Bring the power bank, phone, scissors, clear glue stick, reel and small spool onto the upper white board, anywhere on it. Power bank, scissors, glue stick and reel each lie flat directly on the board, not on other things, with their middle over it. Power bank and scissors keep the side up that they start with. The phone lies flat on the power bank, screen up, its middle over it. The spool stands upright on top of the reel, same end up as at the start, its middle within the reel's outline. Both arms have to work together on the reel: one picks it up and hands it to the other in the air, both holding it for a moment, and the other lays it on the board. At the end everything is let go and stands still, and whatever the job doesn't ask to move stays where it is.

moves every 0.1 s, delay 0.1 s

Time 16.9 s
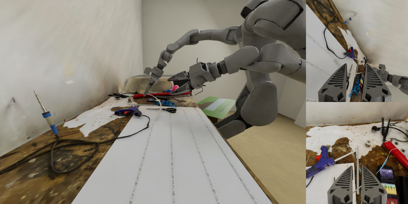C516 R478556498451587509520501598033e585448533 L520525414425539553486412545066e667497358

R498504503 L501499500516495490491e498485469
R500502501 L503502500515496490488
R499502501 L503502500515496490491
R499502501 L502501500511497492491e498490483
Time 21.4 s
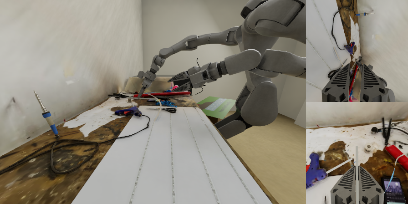C516 R465562501451587511522500597009e580461524 L521524415428536559466407515046e666491346

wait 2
R507499491
R515500483500498500492
R524499471500496501492
R531498465500495501492
R535498462500494500492
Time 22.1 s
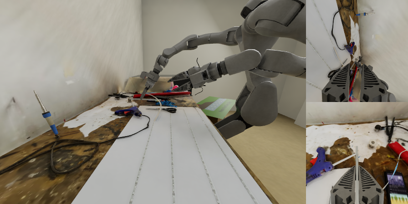C516 R475563490451587509517500599009e582459527 L521524415428536559466407515046e666491346

R535498462500494500492
R535498461500493501492e506500509
R535499461499493501492e505500507
R537501460499494500492
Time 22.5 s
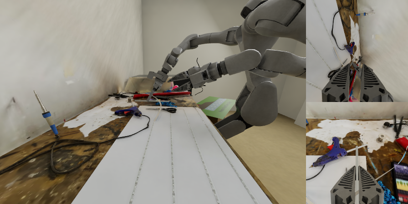C516 R490562474450587503507500600009e584457531 L521524415428536559466407515046e666491346

R537501461500494500492
R537501461500494500492
R538502460500494500492
R539503458500493500492e491491488
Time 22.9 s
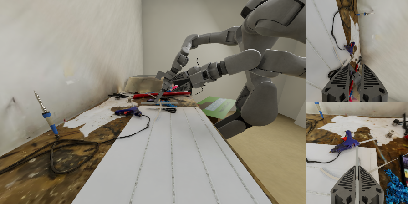C516 R504561458450586500499500600009e583457529 L521524415428536559466407515046e666491346

R540503457500493500492e488489484
R537499458500493500492
R538500459500493500492
R535505463500494500492
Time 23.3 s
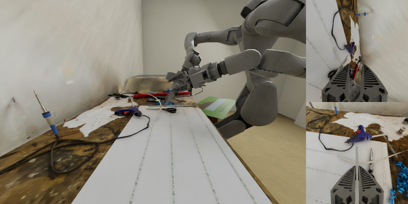C516 R519562442450586495490500599009e579456523 L521524415428536559466407515046e666491346

R531510465499495500492e488498476
R520519479500497499492e490498479
R509523490
R503519497
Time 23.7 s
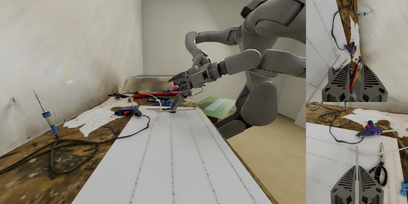C516 R527568433451587493485500599009e576456516 L521524415428536559466407515046e666491346

R503514498e496493490
R501510499e495486488
R498505499
R499503500
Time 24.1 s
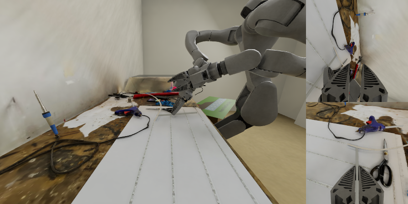C516 R528572432451587492485500599009e574455513 L521524415428536559466407515046e666491346

R500503501e499495497
R500502501e499495498
R499501502
R500501502
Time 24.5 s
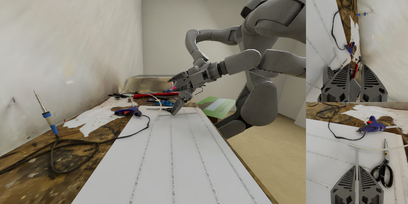C516 R528572432451587492485500599009e574454511 L521524415428536559466407515046e666491346

R500501502
R500501502
R500501502
R500501502
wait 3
R500501500500500500520
R500501500500500500520
R500500500500500500516
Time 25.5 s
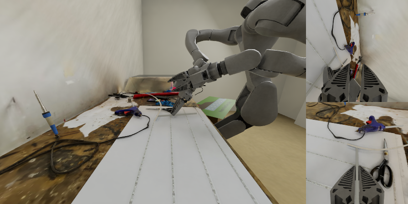C516 R528573432451587492485500599025e574454511 L521524415428536559466407515046e666491346

hold
hold
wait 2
R501487500
R503475500
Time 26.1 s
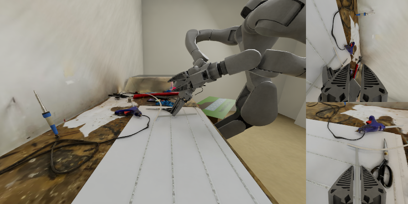C516 R529571432451587492485500599028e574451513 L521524415428536559466407515046e666491346

R501462512500501500500
R501456525500503499500e510451518
R496469543500507498509e515454525
R490482553499509499509
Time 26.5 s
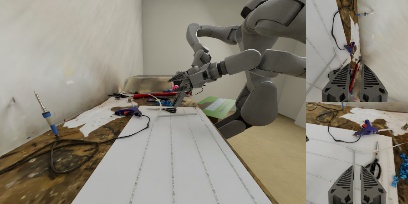C516 R530558441453588494490501599032e578440520 L521524415428536559466407515046e666491346

R492493561499510497511
R494495560499510496508e526479533
R493495560499510497510e527480529
R492494559500509497507
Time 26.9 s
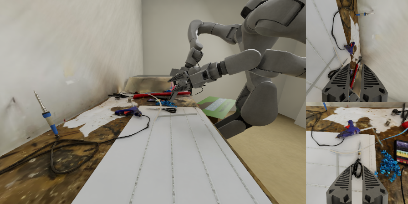C516 R528557466457590500504503600045e587431532 L521524415428536559466407515046e666491346

R493495559500510496510
R492495559499510497507
R493496559499510497510
R493496560499510497507
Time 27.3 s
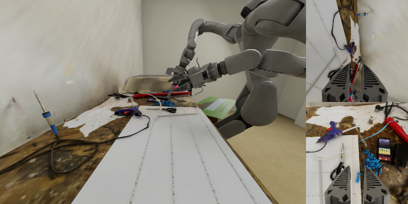C516 R526556490463593505518502598057e598428543 L521524415428536559466407515046e666491346

R493496560499510496510e528507523
R494496559499510496507e526511521
R495498559499510496509
R496499560499509496507
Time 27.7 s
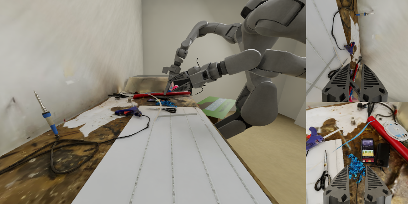C516 R524555514469595508532502595068e608429550 L521524415428536559466407515046e666491346

R495498560499509496510
R495497560499510496507e512515509
R495498558500510497509e509518508
R499502556499510496507
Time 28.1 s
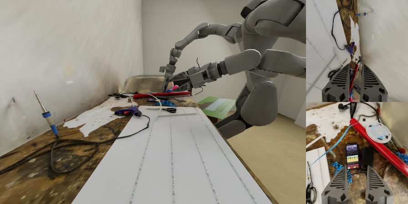C516 R521554538475596511545502589080e612432553 L521524415428536559466407515046e666491346

R499501543499507496507
R498500530500505498500
R499501513e500510502
R501502503e501509502
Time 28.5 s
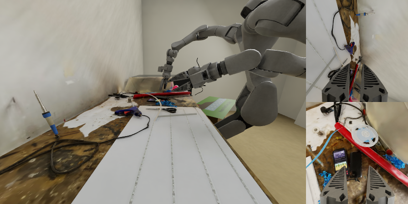C516 R520553551478597513552501586086e612435553 L521524415428536559466407515046e666491346

R503503501
R502501502
R501501501
hold
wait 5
